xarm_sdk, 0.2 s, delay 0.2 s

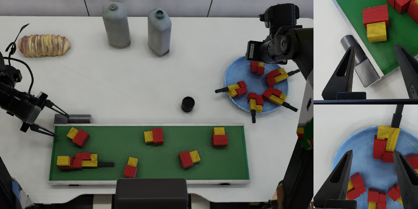R 447 -305 85, 39 2 -92, -8 -100 -5, 54. L 240 249 73, -30 -77 -56, -85 48 -21, 55. Camera 1 2 865, 35 -2 -94, 0 -100 2
right.set_servo_cartesian([447.3, -304.8, 85.5, -176.7, -22.9, -6.1])
right.set_gripper_position(477)
left.set_servo_cartesian([239.8, 249.2, 73.3, -159.7, -53.2, -135.8])
left.set_gripper_position(487)

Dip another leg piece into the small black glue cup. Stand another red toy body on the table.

right.set_servo_cartesian([447.0, -320.9, 85.5, -176.8, -22.2, -9.0])
left.set_gripper_position(494)
